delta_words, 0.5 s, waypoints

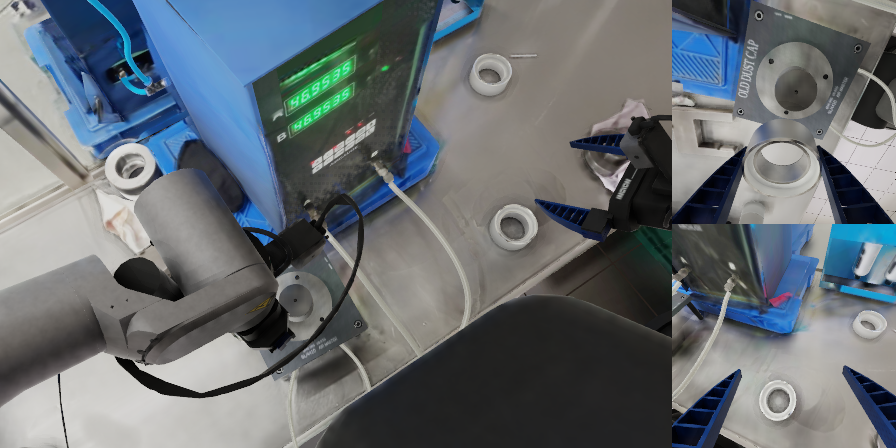R 312 678 314, -66 59 45, 57 0 83, 102. L -103 684 121, 0 100 0, 74 0 -67, 68. Camera 860, 0 94 34, 100 0 0

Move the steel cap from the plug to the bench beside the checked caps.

L left 171 down 52 near 103 cw 27 close 10
